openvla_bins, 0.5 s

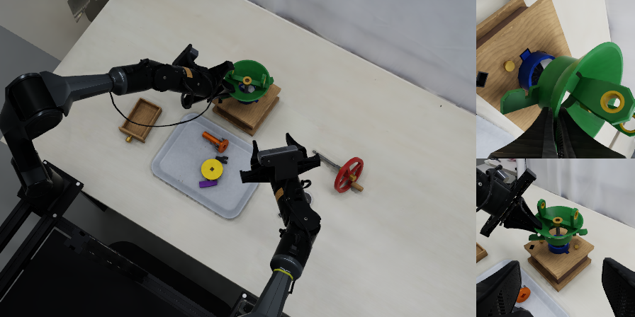R 72 -31 1107, -20 -72 66, 98 -21 7, 65. L -24 -167 1264, 67 4 74, 66 -48 -58, 4. Camera 1307, 0 -31 -95

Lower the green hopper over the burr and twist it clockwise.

128 128 128 128 128 128 167 128 128 128 128 128 128 0
